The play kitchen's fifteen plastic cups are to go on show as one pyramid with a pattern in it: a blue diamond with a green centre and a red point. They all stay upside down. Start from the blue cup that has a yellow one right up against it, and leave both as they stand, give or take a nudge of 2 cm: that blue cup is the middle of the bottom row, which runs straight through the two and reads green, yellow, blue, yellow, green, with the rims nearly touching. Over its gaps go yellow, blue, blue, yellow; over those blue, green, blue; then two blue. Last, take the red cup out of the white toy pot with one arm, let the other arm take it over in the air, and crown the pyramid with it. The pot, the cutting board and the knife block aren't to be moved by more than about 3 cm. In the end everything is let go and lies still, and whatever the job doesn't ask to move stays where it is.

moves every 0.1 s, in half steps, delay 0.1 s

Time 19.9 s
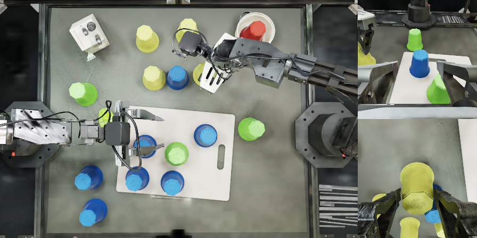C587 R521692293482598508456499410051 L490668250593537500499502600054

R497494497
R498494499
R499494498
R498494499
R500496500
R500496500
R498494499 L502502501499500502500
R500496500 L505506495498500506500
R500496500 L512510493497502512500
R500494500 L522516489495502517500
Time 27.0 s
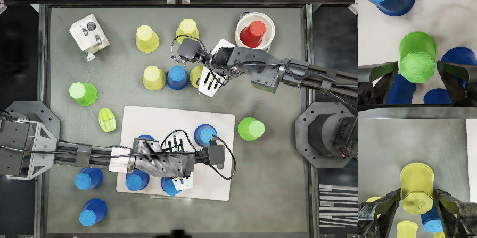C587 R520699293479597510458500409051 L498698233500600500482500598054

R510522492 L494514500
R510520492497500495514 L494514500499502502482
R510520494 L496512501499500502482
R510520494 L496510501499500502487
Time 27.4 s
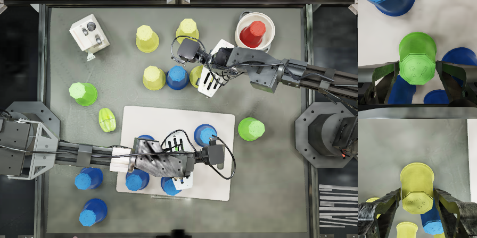C587 R519700293479597510458500409053 L498699233500600500482500598050

R510520494 L496508501499500502487
R510520494 L495508503499500502487
R510520494 L496508501
R510508494 L496496501
R510498492498500493500 L496484501
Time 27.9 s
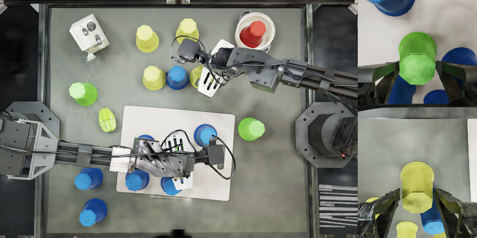C587 R520700293479597510458500409054 L498699233500600500482500598050

R509464496 L495454503
R503430497 L499424502
R511412497501490502500 L488394513499506496490
R523414492501480502500 L470380525499512496490
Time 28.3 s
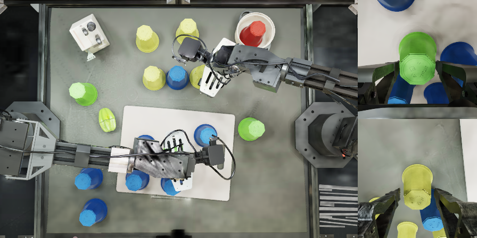C587 R522692292482598509460501409054 L496691233497600500483499598050

R556418478499474502500 L454374539500514494490
R583420469499476502500 L442376552499512496490
R574450473498484501500 L448420552499508498490
R550486483496492499500 L461466543
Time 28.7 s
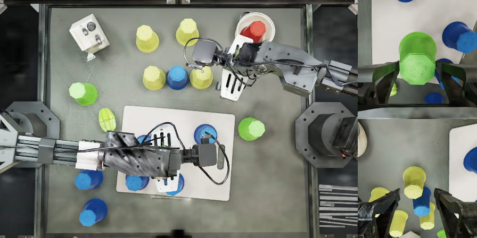C587 R532678286479597507476501403054 L487672239499600500491500600050

R534506489 L470494533500504500490
R530508490499498498500 L471498529
R527506491499496498500 L473498530501504498490
R522506494 L479498525
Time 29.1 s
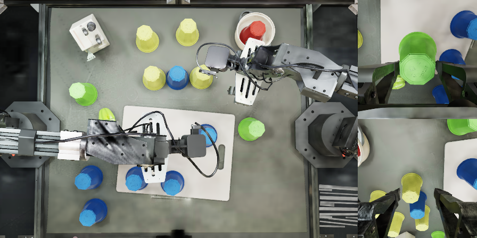C587 R537678284479598506479501402054 L482672243499600500494500600050

R521510491499496498500 L480498528
R522510489 L479502530500504500490
R524510488499496498500 L478504533
R523512485497494497500 L476506533501504498490
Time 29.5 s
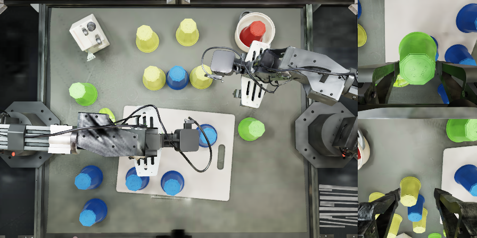C587 R540678282479598505481501402054 L479672247499600500496500600050

R523512484497494497500 L476502533
R520510487 L480502528
R518510486499498498500 L482504528500502500490
R519512484499496498500 L481508530
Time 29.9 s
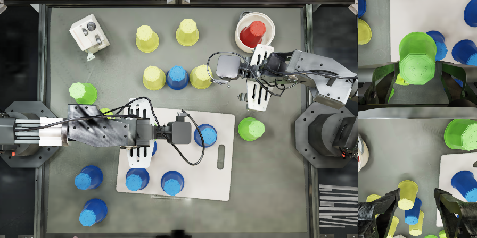C587 R543679280479598504484501401054 L475673251500600500498500600050

R518514480499494498500 L480508534500504500490
R518514480499492498500 L480508534
R518514478498494499500 L478510533500504500490
R517512484497496497500 L482508528
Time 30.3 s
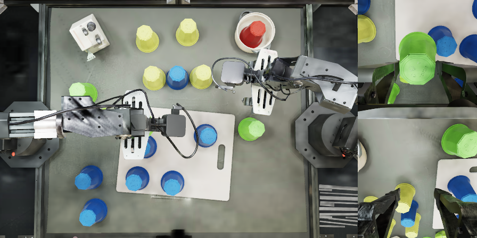C587 R545680278479598504488501401054 L472675256499600500501500600050

R515512481497496497500 L484508529
R516514480497494497500 L485510531500504500490
R517514478499492498500 L483512533
R517516478499494498500 L482512535501504498490
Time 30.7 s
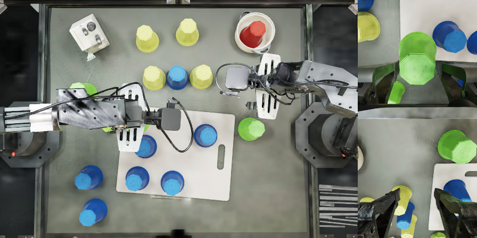C587 R547680275478598503491501400054 L470677260499600500504500600050

R517516476497494497500 L483512533
R514514481497494497500 L486508527
R514514481499494498500 L486510527500502500490
R514516479499496496500 L486512529500504500490
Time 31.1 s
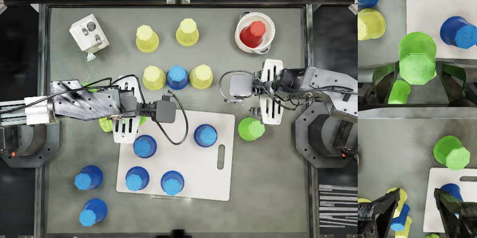C587 R549681272478598502494501400054 L468678264500600500505500600050

R515516477499494498500 L485516533
R515518477497494497500 L484516535500504500490
R514518479497496495500 L484514535
R514516481497496495500 L486512529500502500490
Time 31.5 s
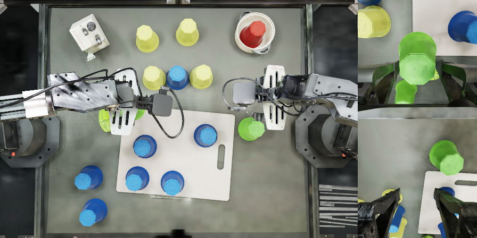C587 R551682268478598501498501400054 L465681269500600500508500600050

R512516480499496496500 L488514530499502502490
R512516478499496498500 L490512530498504499490
R513518477499494498500 L487516532
R515518477497494495500 L486518536500502500490
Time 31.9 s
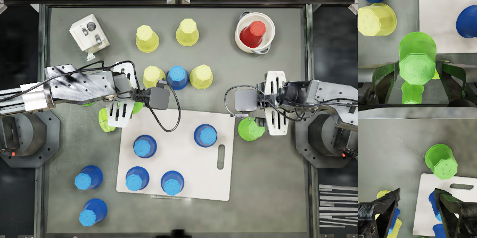C587 R552683265478597501502501400054 L464682274500600500511500599050

R513518477497496495500 L487520534499502502490
R512518480 L489516526
R512518480497498495500 L489520526499502502490
R510518480497496495500 L490522530499504502490
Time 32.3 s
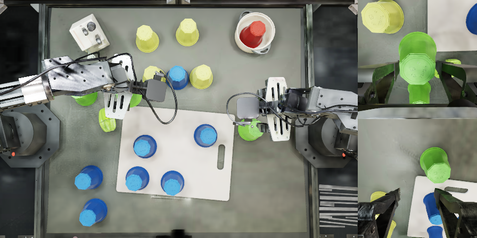C587 R554684262478598499505501400054 L463684278501600500512499599050

R510518478499496496500 L489522532
R510518478499496496500 L488524530497502503490
R512518480 L488524528
R511518484497498495500 L491524525499502504490
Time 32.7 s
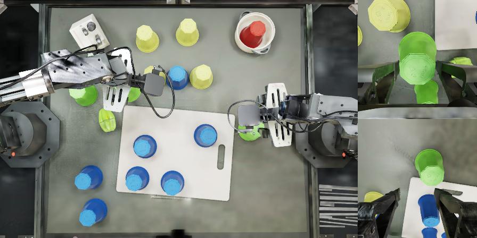C587 R555686258478598499509501400054 L461686283501600501515499599050

R510516486 L492520521
R510516486497498495500 L491518516
R508514486 L491520518497502503490
R508516488499498496500 L491518518
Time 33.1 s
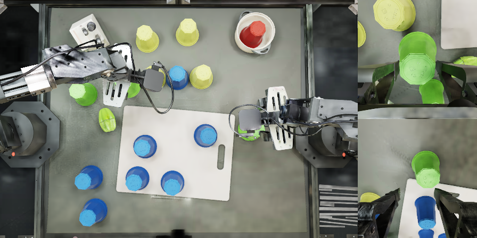C587 R555686256478598498511500401054 L461688286501600501517499599050

R508516488 L491518516
R508514488 L492518514
R509514490499500496500 L494518513498502501490
R508514492 L495516511
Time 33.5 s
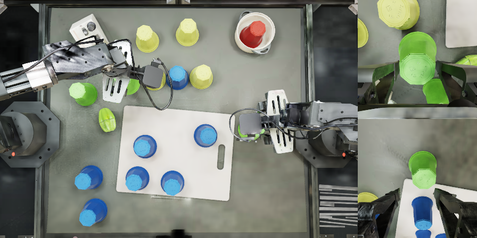C587 R555687254478598498512501401054 L461689288501600501518499598050

R506514493499498496500 L495516511
R507514491 L493516511
R508514492 L492516512
R508514492 L492516512499502504490
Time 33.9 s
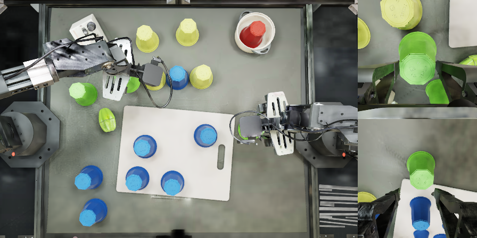C587 R556687253478597497514501401054 L461690290501600501518499598050

R508514492 L493516511
R508514492497500495500 L493516511
R507514491 L492514512
R507514491499498496500 L492514514
